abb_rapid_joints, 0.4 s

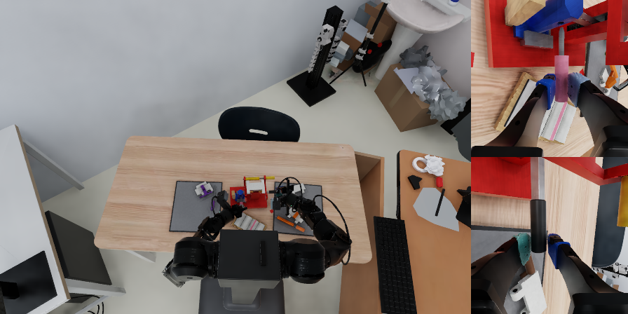R joints 29 41 -58 61 -27 7 15, 345 -144 68, 62 48 -62, 69 4 72, 15. L joints 0 -21 32 87 -68 10 21, 268 22 70, 54 -57 -62, 4 -72 69, 13. Camera -111 17 1246, 47 2 -88, 2 -100 -2
T_ROB_R: MoveAbsJ [29.4,41.5,-58.1,61.3,-26.7,6.8,15.0], vmax, fine, tool0;
T_ROB_R: g_MoveTo 14.6;
T_ROB_L: MoveAbsJ [0.1,-20.5,32.1,86.6,-68.0,10.5,20.8], vmax, fine, tool0;
T_ROB_L: g_MoveTo 12.5;

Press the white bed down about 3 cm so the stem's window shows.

T_ROB_R: g_MoveTo 0.0;
T_ROB_L: MoveAbsJ [-2.1,-20.3,32.0,85.2,-68.2,10.8,22.2], vmax, fine, tool0;
T_ROB_L: g_MoveTo 0.0;
